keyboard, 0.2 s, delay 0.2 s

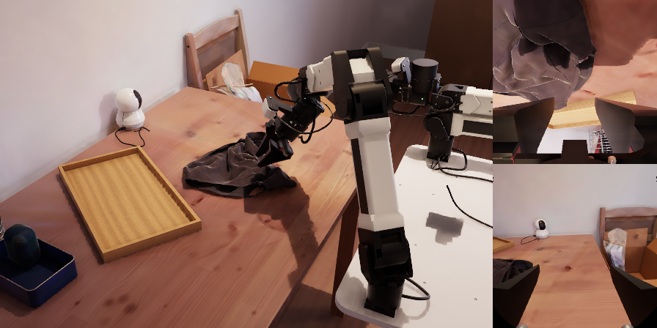R 305 553 1331, -88 6 47, 47 4 88, 88. L 40 633 1074, -64 76 -6, 8 -1 -100, 48. Camera 717, 0 52 86, 100 -1 0

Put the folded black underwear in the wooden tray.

L> a30 f2 w4 e11 z2
